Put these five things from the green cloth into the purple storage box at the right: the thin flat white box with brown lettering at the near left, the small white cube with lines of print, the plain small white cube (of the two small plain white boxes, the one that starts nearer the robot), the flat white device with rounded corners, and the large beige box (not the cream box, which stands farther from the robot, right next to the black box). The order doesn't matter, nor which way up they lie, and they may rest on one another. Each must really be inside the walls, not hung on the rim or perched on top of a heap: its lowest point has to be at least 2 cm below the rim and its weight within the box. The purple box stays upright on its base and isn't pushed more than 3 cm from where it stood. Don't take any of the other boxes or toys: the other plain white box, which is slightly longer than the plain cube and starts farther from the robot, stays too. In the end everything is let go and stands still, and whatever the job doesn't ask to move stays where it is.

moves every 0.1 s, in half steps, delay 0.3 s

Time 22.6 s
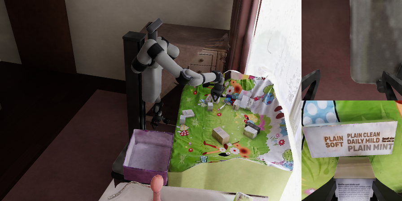C534 R616788677500600500555500583035e549708623 L511903745491599508461504408090e506770738

R499504498
R499504498
R497488499
R497470499
R499440498
R504416494
R509418494
R509432494
R504464494
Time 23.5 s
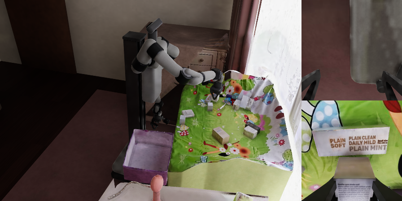C534 R614780678499600500555500584035e548705621 L511903745491599508461504408090e506770738

R504482494e500480500
R501492497e501484502
R503492497
R503496497
R502496499
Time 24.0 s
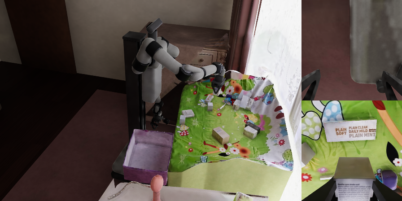C534 R615771678500600500555500584035e548700620 L511903745491599508461504408090e506770738

R502496499
R502496499
R502496499
R502496499
R502496499
R502496499
R500496500
R500496500
R500496500
R500496500
R500496500
R502496499
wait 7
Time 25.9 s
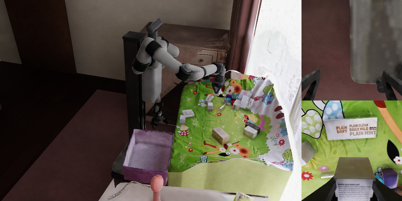C534 R616771677500600500555500583035e547699618 L511903745491599508461504408090e506770738

R493500494
R488500486500504500490
R471502460500510500490
R457502442500512500490
R438504411498518501490
R427502394498524501490e423456421
R417502380498528501490e408450421
R419498373497528499490
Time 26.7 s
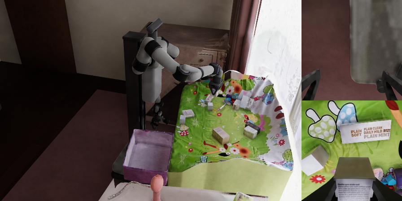C534 R607771668500600501561499579035e539695609 L511903745490599508461504408090e506770738

R415498375498528501490
R411500376498530501490
R412500378498530501490
R413498380498528501490
R413498380500528500490
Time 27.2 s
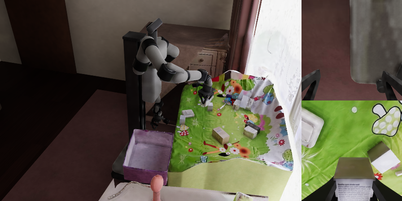C534 R585771639500600501578500563035e516684594 L511903745490599508461504408090e506770738

R410498383500526500490
R407500382498528501490
R408498384498526501490
R409498386500526500490
R410498383498528501490
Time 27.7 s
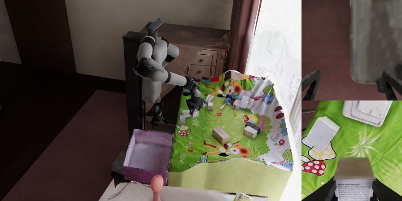C534 R563771610500600501591500542035e489674590 L511903745490599508461504408090e506770738

R406500378498528501490
R408500384500526500490
R406502385498528501490
R405504387499528503490
R404504390501526502490
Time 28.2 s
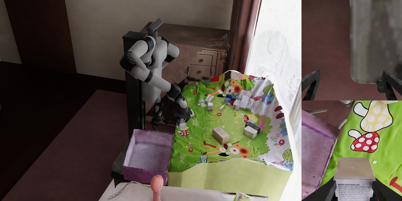C534 R542770581501600500598499520035e471668594 L511903745490599508461504408090e506770738

R408502388501526502490
R412500389500528500490
R411504391500526500490
R416534404501524502490
R425560416501524504490
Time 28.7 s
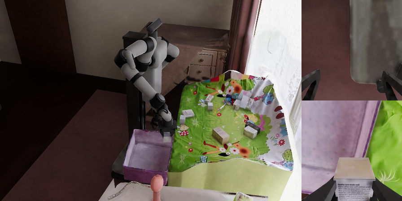C534 R519770552501600500600499496035e467668595 L511903745490599508461504408090e506770738

R458600461505510502490
R487624490
R502634510505496502490
R502632510e537588470
R498610505e524578479
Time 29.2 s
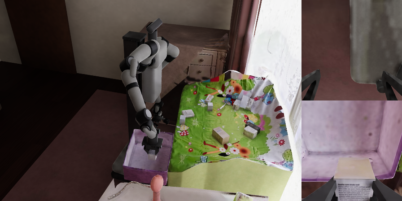C534 R503785533501600499598498480035e474678589 L511903745491599508461504408090e506770738

R481600512
R478574511502500506490
R497548503
R504520500500498500524
R499508498498498501524
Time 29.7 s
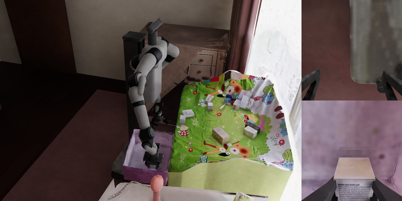C534 R502811534500600501598500481035e483694584 L511903745490599508461504408090e506770738

R496504500499500503517
R494504500
R494504502
R494504502
R494502502
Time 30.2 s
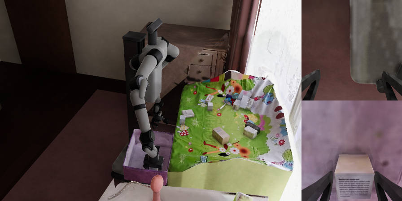C534 R504813533501600500598499481057e484697584 L511903745490599508461504408090e506770738

R494502502
R496504501
R494504502
R495504504
R494504502
R494502500
R494504502
R494504502
R494502502
R493502503
R493504503
R494504502
R494502502
R494502502
R496502501
R496504501
R494504502
R494504502
R494502502
R493502503
R497484503
R499464503500500500500
R499428496
R493402492
R496376495
R498362505
R517374536502500499500
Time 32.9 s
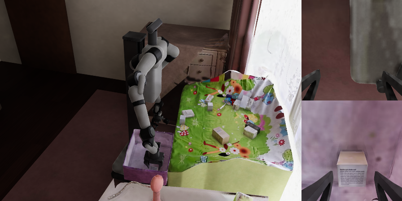C534 R505801534501600500598499481057e479688586 L511903745490599508461504408090e506770738

R531392567504500500500
R547438600509500501500
R559468614510500498500
R559488621511500500500
R559492625511500500500
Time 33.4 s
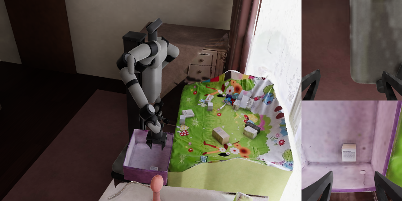C534 R512773547502600503598498481057e467670594 L511903745491599508461504408090e506770738

R561490620511500500505
R559492621511500500505
R558494623511500500505
R562494628511498500500
R564494627511498500500
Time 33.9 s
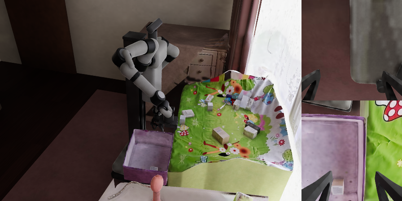C534 R529771578504599513598499479061e463666598 L511903745491599508461504408090e506770738

R562496628513498499500
R557500621513498501500
R553504610513498499500
R540518579506496500500
R524530555
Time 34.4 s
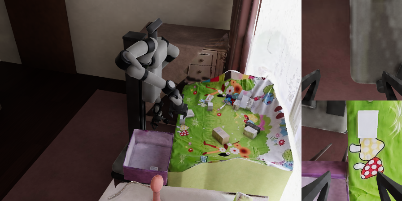C534 R545770609505597523598500479063e468669594 L511903745491599508461504408090e506770738

R509522527
R502508510
hold
R497504499
R497504499
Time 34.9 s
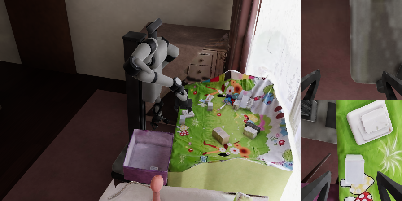C534 R551773622505597526598500481063e477674590 L511903745491599508461504408090e506770738

R496504501
R496504501
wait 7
R502508495
R503516490500496500500
R503530490
R503536497
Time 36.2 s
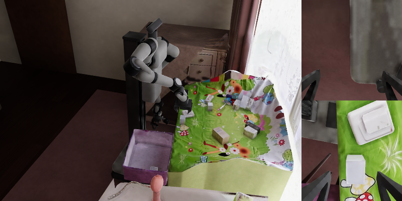C534 R551774621504597526598501480063e478675590 L511903745491599508461504408090e506770738

R503544501
R501550504
R500542504
R497532508
R498516505502498499472
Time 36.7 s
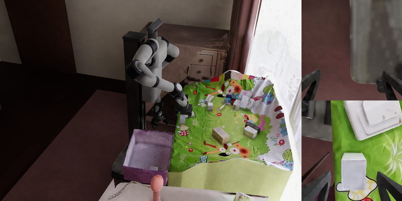C534 R552784619505597525598500481063e481679588 L511903745491599508461504408090e506770738

R498506505502498499472
R499500503502498499484
hold
hold
hold
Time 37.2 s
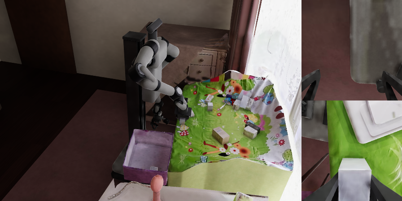C534 R551788620505597526598500482034e484682587 L511903745491599508461504408090e506770738

R500500500500500500479
R501500502500500500479
R500500500500500500487
R500500500500500500487
R500500500500500500487
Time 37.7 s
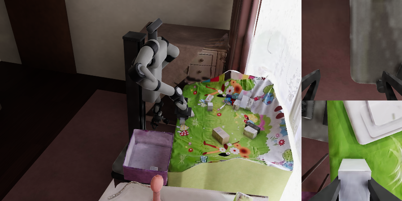C534 R551788620505596526598500482027e483681587 L511903745491599508461504408090e506770738

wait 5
R500482500
R498464501
R500446500
R500438500
R502460499
R502482499
R503494501
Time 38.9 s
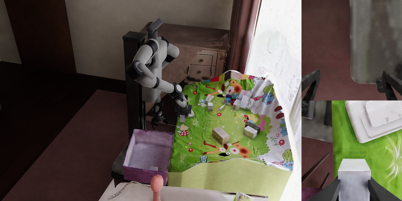C534 R551780620504597526598500483027e481678588 L511903745491599508461504408090e506770738

R501496502
R501494504
R501494504
R501496502
R501496502
R501496504
R501494504
R501494502
R501496502
R501496502
R501496504
R501494504
R501494502
R501496502
R501496502
R501496502
R501496502
R501496504
R501494504
R501496502
R503496501
R503496501
R494498490
R485498478
R468498448
R457498425
R441496401
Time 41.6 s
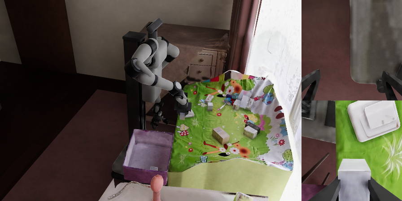C534 R550778619505596527599499483027e477675590 L511903745491599508461504408090e506770738

R432494389
R425494377
R426494375
R426494379499504503490
R424494382
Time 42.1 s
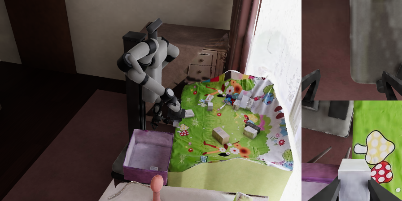C534 R536777595505596527599499483027e468670594 L511903745490599508461504408090e506770738

R427494383
R428494385
R430514390
R437532396
R460574438
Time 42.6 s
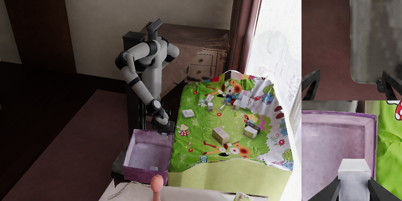C534 R516775564505596526598500482027e468671593 L511903745490599508461504408090e506770738

R480606471
R499624503
R507622508
R507600506
R505584507
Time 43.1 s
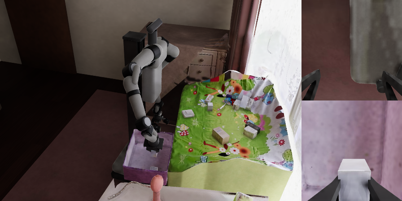C534 R505793547504597525598501481027e477684586 L512903745491599508461504408090e506770738

R504558505e509548494
R504540505e501534497
R500522504500500500524
R496508500499502503524
R502500495498502501517
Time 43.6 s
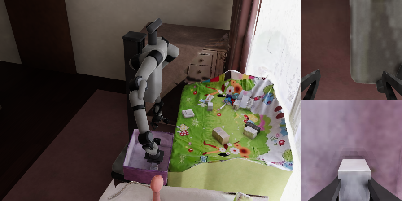C534 R508811548506596527598499482027e484700583 L511903745491599508461504408090e506770738

R503498497
hold
hold
hold
hold
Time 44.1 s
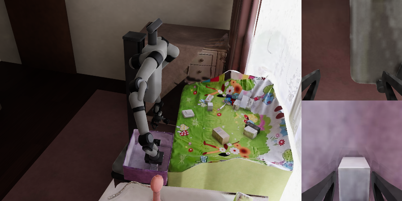C534 R506813548504596526598501481049e483699583 L511903745491599508461504408090e506770738

R502480499
R500462500
R499424496
R498398494
R505370496
R511356500
R522380523497484497500
R530408542493470494500
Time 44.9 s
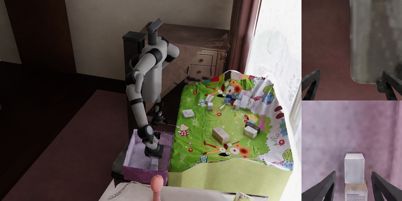C534 R506794550504596527598502481049e477686586 L511903745491599508461504408090e506770738

R539450570496454495507
R543472580496446495507
R554486586494444491509
R561492592494444491506
R559496593494444491507
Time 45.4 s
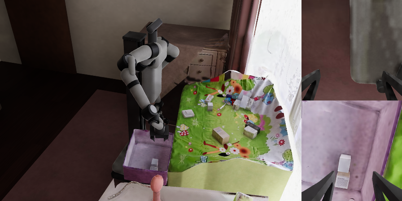C534 R514774562499597523599499510055e469671592 L512903745491599508461504408090e506770738

R561498592494444491505
R563498597494444491507
R562498596494444491506
R562498594495442493508
R560500596493442494505
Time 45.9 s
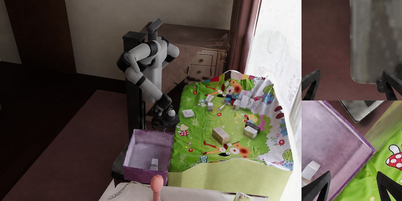C534 R529773586495598517582494557066e470671592 L512903745491599508461504408090e506770738

R561498598495440493507
R563496597494440491505
R564496595493442492508
R566494599494442491505e571558478
R565496597494440491507e579566483
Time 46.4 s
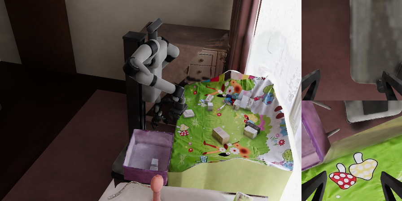C534 R543774609494599509543494590077e480677588 L512903745491599508461504408090e506770738

R554506597496440495505
R541514585497446497507
R541516565497452493505
R527532545499472496500
R520542533500492500500
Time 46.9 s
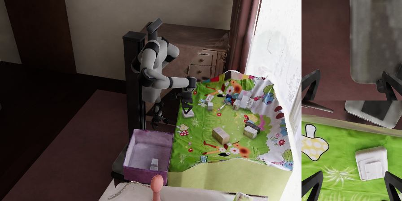C534 R558773632498600502493498600087e498690585 L511903745491599508461504408090e506770738

R510528515
R501512508
R499504503
R498504501
R498504501
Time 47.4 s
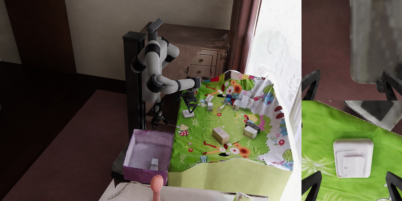C534 R562779638499600501482499598089e507698587 L511903745491599508461504408089e506770738

R497504499
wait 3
R500512500
R500522500500502500500
R499536503
R500544504
R498542505
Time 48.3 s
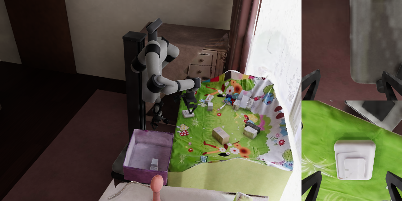C534 R562781637499600499482500598089e508700587 L511903745491599508461504408089e506770738

R499534507
R502518506502500499476
R504504505502500499476
R506496504502500499488
R503496503
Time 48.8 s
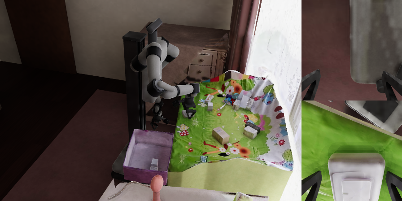C534 R561791638499600499482501598078e508706587 L511903745491599508461504408089e506770738

R503496503
R503496503
R505496502502500499478
R505496502502500499478
R501498502502500499481
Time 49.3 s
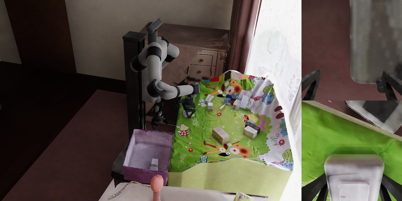C534 R562791638499600499482501598065e508706587 L511903745491599508461504408089e506770738

R501498502502500499481
R503498501502500499481
R503498501
hold
R503498501
hold
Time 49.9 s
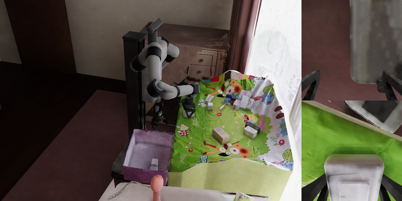C534 R562791638499600500482500598063e508706587 L511903745491599508461504408089e506770738

hold
R503480501
R503460501
R504444499
R504440494
R500464494
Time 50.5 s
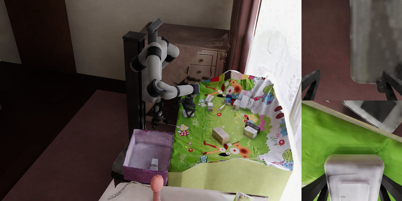C534 R561788639498600502483498598063e508705587 L511903745491599508461504408089e506770738

R500486496
R499498496
R497498497
R495500498
R495500498
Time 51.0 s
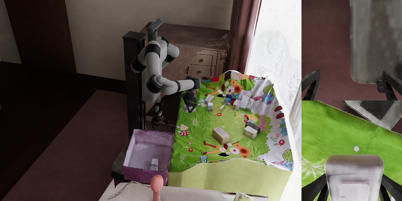C534 R562780638500600501483499599063e506698586 L511903745491599508461504408089e506770738

R497500497
hold
R497498499
R497498499
hold
R496500500
R496500500
hold
R492500490498504501490
R487500484500510500490
R470500463500522500490
R458500448500530500490
R440500421498540501490
R428500406501548502490
R417500395499554503490
R414502392499556503490
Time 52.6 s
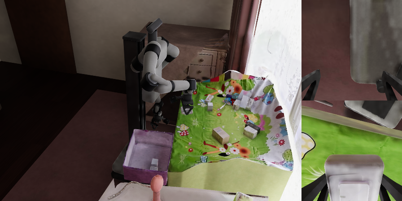C534 R555779629501600501503499600063e494691585 L511903745490599508461504408089e506770738

R413500395499556503490
R414498394498558501490
R415498396498558501490
R414498392499558503490
R416498394501556502490
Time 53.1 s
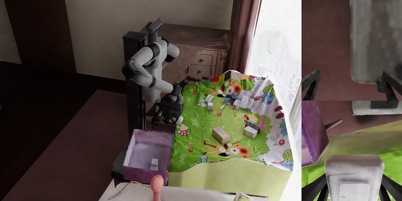C534 R535779603500600501549499587063e473675590 L511903745490599508461504408089e506770738

R415498396500556500490
R414498399500556500490
R415498401501556502490
R419500399498556501490
R419500401498556501490
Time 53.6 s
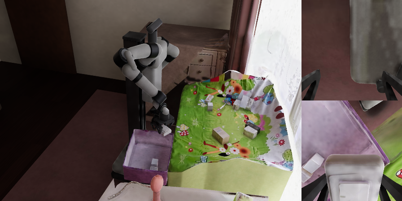C534 R515778577500600501585499553063e464665597 L511903745490599508461504408089e506770738

R419498399500556500490
R419498399500554500490
R435512412500552500490
R448530428500552500490
R464572454502530499490
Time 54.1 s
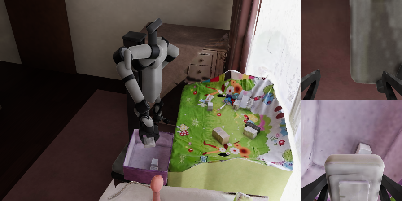C534 R493777550499600500600501504063e465666596 L511903745490599508461504408089e506770738

R477604468500508500490
R494622490
R504624505
R509604505
R501586504
